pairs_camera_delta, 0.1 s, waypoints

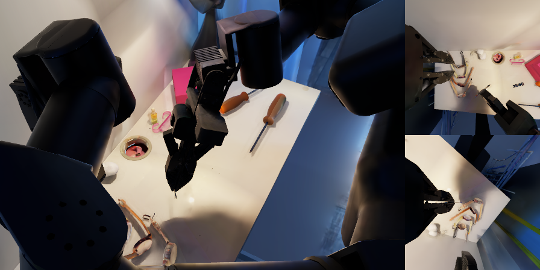R -54 94 882, -28 84 45, -95 -17 -27, 3. L -205 81 792, 1 65 76, 88 35 -31, 22. Camera 818, -1 -65 -76

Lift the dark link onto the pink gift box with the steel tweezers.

R: position x=-9 y=-43 z=+27 rotation rx=-15.3 ry=+5.4 rz=+15.0 grip=-3 | L: position x=+0 y=+0 z=+1 rotation rx=+0.0 ry=+0.1 rz=-0.1 grip=-1
